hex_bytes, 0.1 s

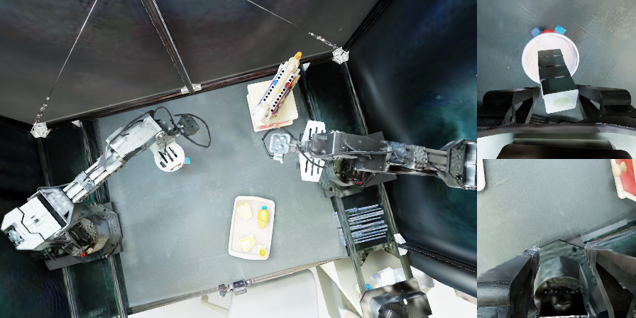R 182 748 80, -10 99 1, 15 0 99, 39. L -232 816 85, -14 97 -20, 59 -7 -80, 41. Camera 1002, 0 100 9, 100 0 0

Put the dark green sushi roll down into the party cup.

8008008008008008005648088038187FB7F7806FFF
